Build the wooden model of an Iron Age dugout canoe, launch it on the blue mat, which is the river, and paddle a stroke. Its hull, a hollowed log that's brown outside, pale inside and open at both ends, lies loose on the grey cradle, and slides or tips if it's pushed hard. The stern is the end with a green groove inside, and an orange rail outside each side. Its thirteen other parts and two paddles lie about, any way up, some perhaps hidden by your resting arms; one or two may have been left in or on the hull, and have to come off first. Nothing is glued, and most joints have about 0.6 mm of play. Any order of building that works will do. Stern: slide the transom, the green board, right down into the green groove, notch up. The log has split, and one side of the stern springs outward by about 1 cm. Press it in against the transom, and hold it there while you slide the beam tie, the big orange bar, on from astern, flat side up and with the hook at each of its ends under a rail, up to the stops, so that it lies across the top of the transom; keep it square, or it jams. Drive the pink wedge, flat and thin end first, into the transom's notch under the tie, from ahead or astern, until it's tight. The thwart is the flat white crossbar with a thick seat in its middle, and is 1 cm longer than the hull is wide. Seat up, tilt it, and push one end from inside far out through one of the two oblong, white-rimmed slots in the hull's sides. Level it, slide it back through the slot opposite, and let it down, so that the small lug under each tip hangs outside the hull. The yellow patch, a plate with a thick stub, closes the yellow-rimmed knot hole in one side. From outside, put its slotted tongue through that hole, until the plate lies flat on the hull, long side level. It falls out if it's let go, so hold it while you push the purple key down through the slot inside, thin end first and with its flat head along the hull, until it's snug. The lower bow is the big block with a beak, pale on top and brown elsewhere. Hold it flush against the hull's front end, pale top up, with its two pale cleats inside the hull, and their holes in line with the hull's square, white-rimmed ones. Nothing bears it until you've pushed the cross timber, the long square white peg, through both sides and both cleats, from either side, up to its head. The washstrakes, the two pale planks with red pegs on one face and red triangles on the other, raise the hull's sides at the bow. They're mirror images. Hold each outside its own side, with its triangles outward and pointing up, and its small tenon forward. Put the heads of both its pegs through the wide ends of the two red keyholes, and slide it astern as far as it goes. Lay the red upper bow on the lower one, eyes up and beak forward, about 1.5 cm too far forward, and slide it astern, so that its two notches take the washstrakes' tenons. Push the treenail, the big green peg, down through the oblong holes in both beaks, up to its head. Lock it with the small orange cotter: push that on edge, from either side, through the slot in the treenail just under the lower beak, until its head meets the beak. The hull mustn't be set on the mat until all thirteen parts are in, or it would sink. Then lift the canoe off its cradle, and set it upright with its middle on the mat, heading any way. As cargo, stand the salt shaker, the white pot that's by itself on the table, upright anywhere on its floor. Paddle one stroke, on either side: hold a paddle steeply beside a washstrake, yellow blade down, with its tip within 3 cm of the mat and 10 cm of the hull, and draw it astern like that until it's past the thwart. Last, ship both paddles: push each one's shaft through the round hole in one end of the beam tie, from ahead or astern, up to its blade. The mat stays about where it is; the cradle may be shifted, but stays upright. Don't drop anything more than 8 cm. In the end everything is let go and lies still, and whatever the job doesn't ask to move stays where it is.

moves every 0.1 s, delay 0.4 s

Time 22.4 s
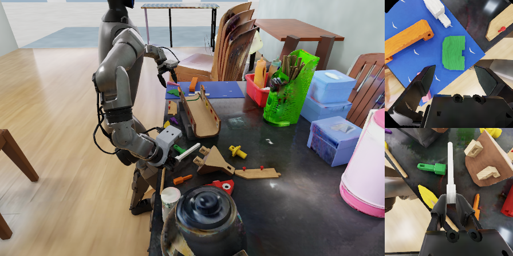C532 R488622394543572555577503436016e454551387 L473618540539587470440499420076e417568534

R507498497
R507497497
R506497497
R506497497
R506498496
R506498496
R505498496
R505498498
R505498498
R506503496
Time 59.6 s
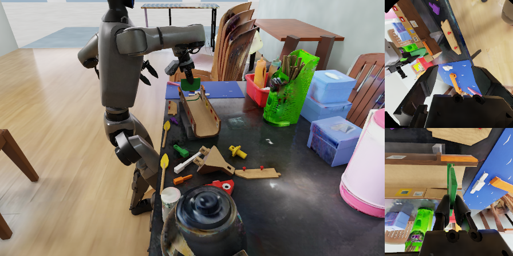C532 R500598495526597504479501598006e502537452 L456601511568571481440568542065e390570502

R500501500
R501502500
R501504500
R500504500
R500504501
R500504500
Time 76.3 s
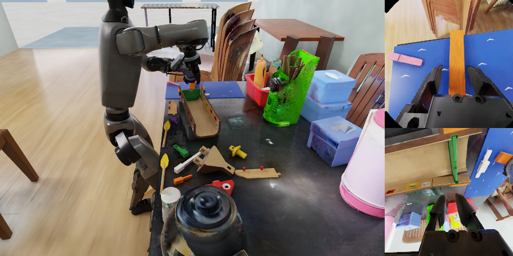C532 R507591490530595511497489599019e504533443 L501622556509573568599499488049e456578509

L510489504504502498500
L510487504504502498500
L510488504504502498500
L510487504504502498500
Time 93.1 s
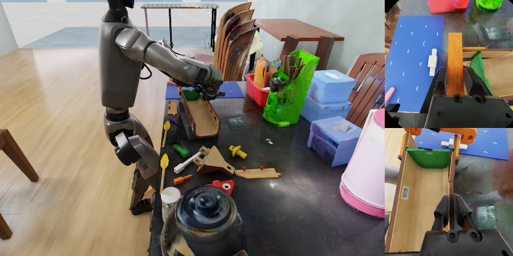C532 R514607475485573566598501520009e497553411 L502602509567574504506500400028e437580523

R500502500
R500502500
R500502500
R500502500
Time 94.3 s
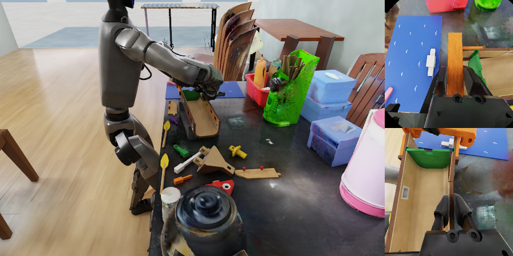C532 R514607475485573566598501521009e497553411 L502603508567574504506500400028e437581522

R500502500 L495500500
R500502500 L495500500
R500502500 L493501499
R500502500 L491501499
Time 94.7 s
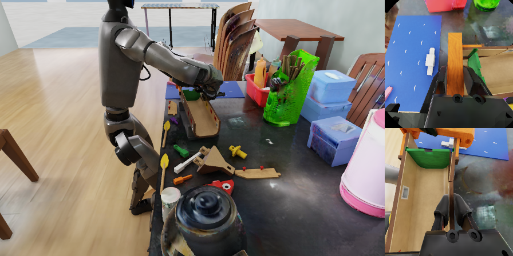C532 R514607475485573566598501521009e497553411 L501603507568574504506500400028e436581522

R500502500 L491501499
R500502500 L494500499
R500502500 L497500499
R500502500 L498500499
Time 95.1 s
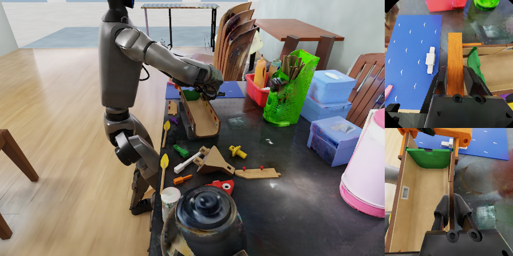C532 R514607475485573566598501521009e497553411 L499603507568574504506500400028e435581522

R500502500 L498501499
R500502500
R500502500
R500502500
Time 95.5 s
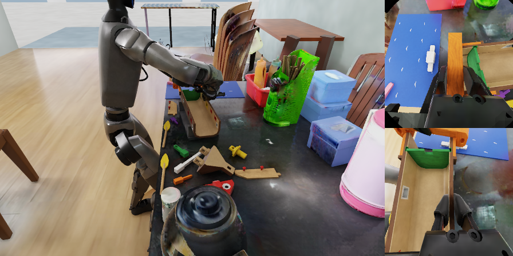C532 R514607475485573566598501521009e497553411 L498603507568574504506500400028e433581522

R500502500
R500502500
R500502500
R500502500
R500502500
R500502500 L500501501
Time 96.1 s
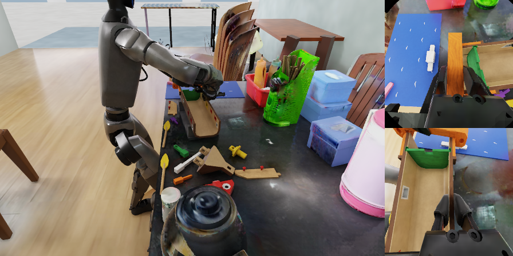C532 R514607475485573566598501521009e497553411 L497603507568574504506500400028e433582522

R500502500
R500502500
R500502500
R500502500
R500502500 L500501499499499500490
R500502500 L500501498499497500490
R500502500 L499500498500496500490
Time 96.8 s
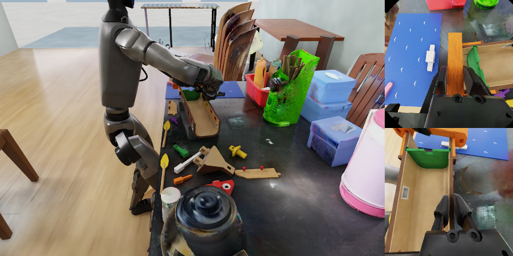C532 R514607475485573566598501521009e497553411 L497603507568574504506500400028e433582522

L499500497500497500490
R500502500 L499500497500497501490
R500502500 L499500496500497501490
R500502500 L499500494
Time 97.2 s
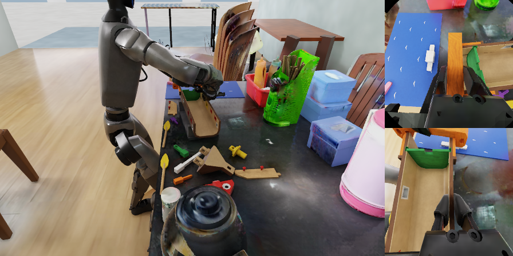C532 R514607475485573566598501521009e497553411 L497603507568573505508499400028e433582521

R500502500 L500500493499498500490
R500502500 L500500492
R500502500 L499500492498498500490
R500502500 L500501490498497500490
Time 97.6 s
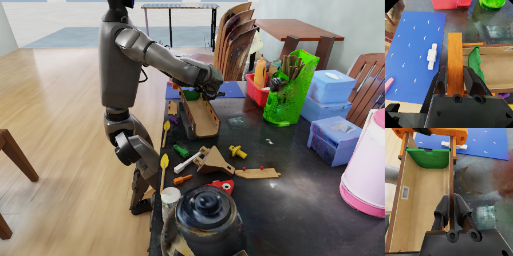C532 R514607475485573566598501521009e497553411 L497603507567574510514501401028e433583519

L500500488498495500490
L500500487497498500490
L501500486496501500490
R500502500 L501500485495504499490
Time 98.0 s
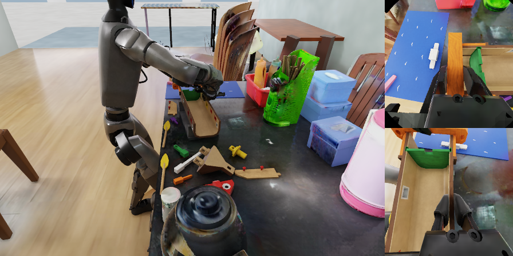C532 R514607475485573566598501521009e497553411 L497603508566574514518503402028e434584518

R499502500 L501500485495504499490
L501500485495504499490
R500502500 L501500485495504499490
R500502500 L501500485495504499490
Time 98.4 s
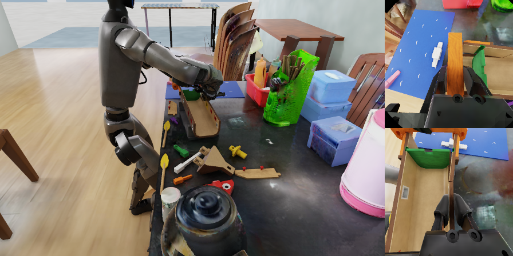C532 R514607475485573566598501521009e497553411 L497603508565573521525505403028e434585516

R500502500 L501499485495505499490
R500502500 L502499485494505500490
R500502500 L501499485494505500490
L501499488495504500490
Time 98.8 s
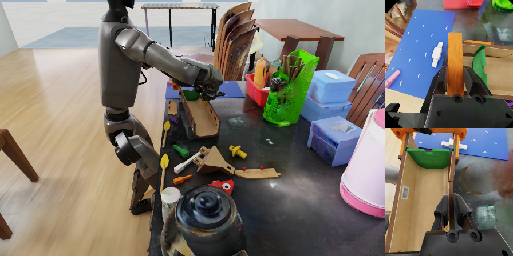C532 R514607475485573566598501521009e497553411 L497603508565573521525505403028e434585515

R500502500 L501498491496503499490
R500502500 L501498493497502499490
R500502500 L501498495498502499490
R500502500 L501498495498502499490
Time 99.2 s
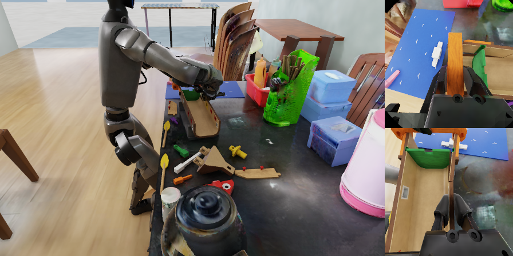C532 R514607475485573566598501521009e497553411 L497603508564574521525505403028e434585516

R500502500 L502499495497502499490
R500502500 L503499495497502499490
R500502500 L504498495497502499490
R500502500 L503497496497502499490
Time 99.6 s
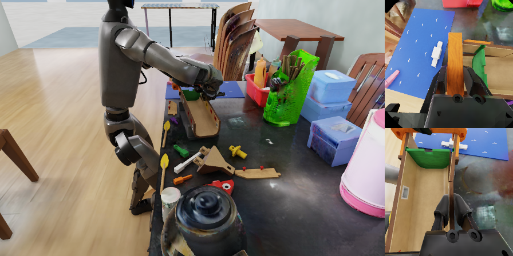C532 R514607475485573566598501521009e497553411 L497603508564574520525505403028e434585516

R500502500 L502496495497502498490
R500502500 L501496496497502498490
R500502500 L500496496498502498490
R500502500 L500498496498502499490
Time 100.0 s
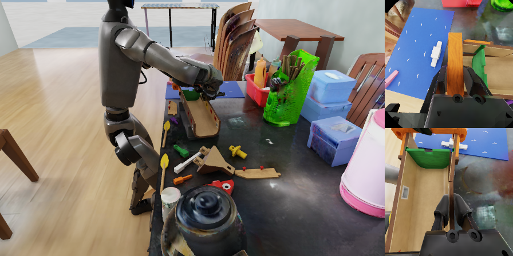C532 R514607475485573566598501521009e497553411 L497603508565574519524503403028e434584516

R500502500 L500500497
R500502500 L502501493496503499490
R500502500 L503501489495504498490
R500502500 L503500489495504499490
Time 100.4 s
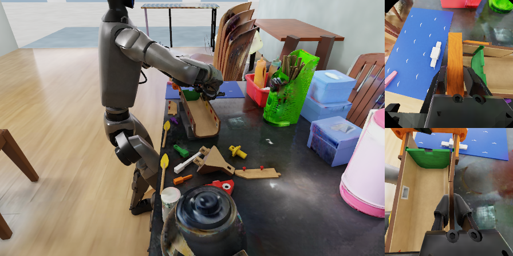C532 R514607475485573566598501521009e497553411 L497603508565574517523502403028e433584516

R500502500 L501498486496503499490
R500502500 L500498484497503499490
R500502500 L500497483497503499490
R500502500 L501497481496504499490
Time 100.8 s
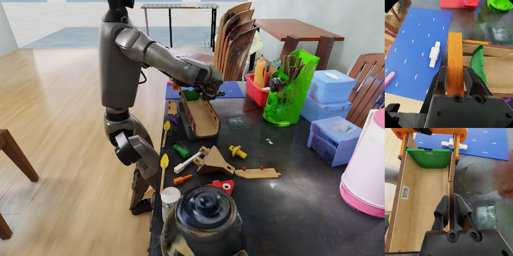C532 R514607475485573566598501521009e497553411 L497603508566574515522500402028e433584517

R500502500 L501498478495505499490
R500502500 L501498476494505499490
R500502500 L502498479495505499490
R500502500 L502497482495505499490
